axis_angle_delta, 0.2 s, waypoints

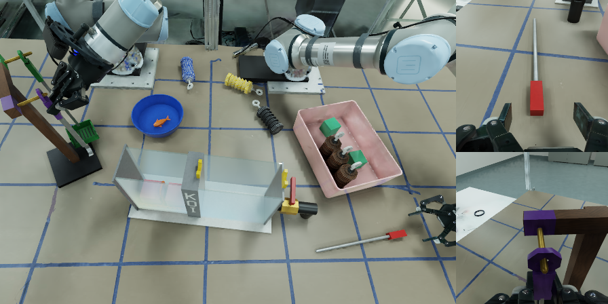R 489 -360 325, 44 -71 -54, -85 -52 -1, 22. L 706 640 54, 14 -78 -61, -98 -17 0, 74. Camera 874 6 796, -50 7 -87, 2 100 7

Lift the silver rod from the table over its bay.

right position: 0.6 -1.0 -0.2; rotation: 1.00 0.07 0.02 0.1; gripper: 0.0
left position: 0.0 0.0 0.0; rotation: 0.49 -0.72 -0.50 0.3; gripper: 7.4
